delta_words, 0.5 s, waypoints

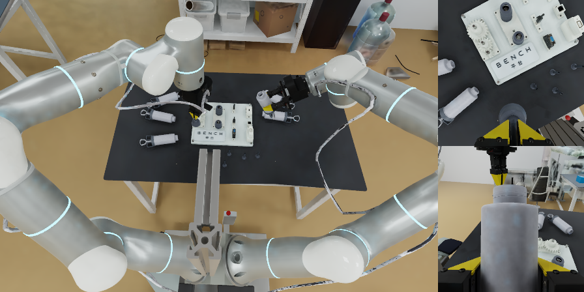R 208 788 649, -87 48 -13, -15 0 99, 43. L -69 769 569, -1 100 -2, 85 0 -53, 6. Camera 1034, 2 87 49, 100 -3 0

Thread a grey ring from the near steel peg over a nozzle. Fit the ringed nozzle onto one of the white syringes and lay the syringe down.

R left 49 away 6 tipnear 2 tipleft 12 close 15 L right 23 up 67 away 23 tipaway 1 tipright 1 close 6
